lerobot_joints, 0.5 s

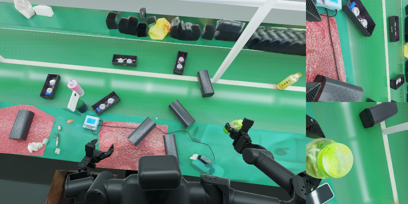R joints -21 -117 58 -130 -119 -4 -27, 387 -509 209, 61 -20 -77, -31 -95 -1, 64. L joints 57 7 45 -160 22 49 -36, 253 327 202, 76 -23 -61, -26 -96 4, 108. Camera 79 12 1280, 39 2 -92, 5 -100 0
{"right_j1.pos": -20.6, "right_j2.pos": -116.7, "right_j3.pos": 57.9, "right_j4.pos": -129.5, "right_j5.pos": -118.7, "right_j6.pos": -4.4, "right_j7.pos": -26.7, "right_grip.pos": 59, "left_j1.pos": 56.6, "left_j2.pos": 6.5, "left_j3.pos": 44.9, "left_j4.pos": -160.0, "left_j5.pos": 22.5, "left_j6.pos": 49.1, "left_j7.pos": -35.7, "left_grip.pos": 100}

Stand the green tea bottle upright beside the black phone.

{"right_j1.pos": -16.4, "right_j2.pos": -106.9, "right_j3.pos": 61.6, "right_j4.pos": -122.0, "right_j5.pos": -112.5, "right_j6.pos": -9.4, "right_j7.pos": -28.0, "right_grip.pos": 35, "left_j1.pos": 56.6, "left_j2.pos": 6.5, "left_j3.pos": 44.9, "left_j4.pos": -160.0, "left_j5.pos": 22.5, "left_j6.pos": 49.1, "left_j7.pos": -35.7, "left_grip.pos": 100}
